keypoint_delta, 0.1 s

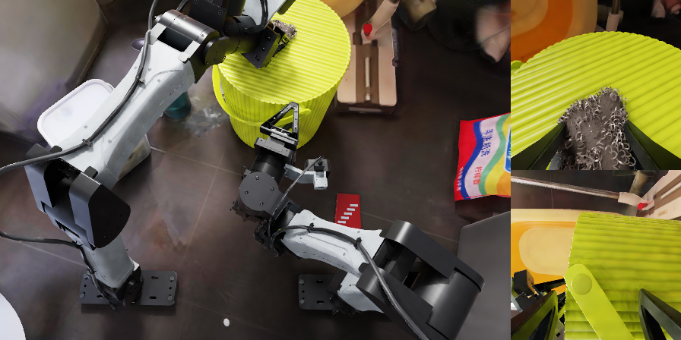R 65 595 303, 42 -3 91, 6 100 0, 71. L 33 553 457, 56 63 54, 69 0 -72, 46. Camera 835, 0 94 33, 100 0 0

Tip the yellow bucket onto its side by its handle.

R498500501495522504495483501 L500501499493503502503504492
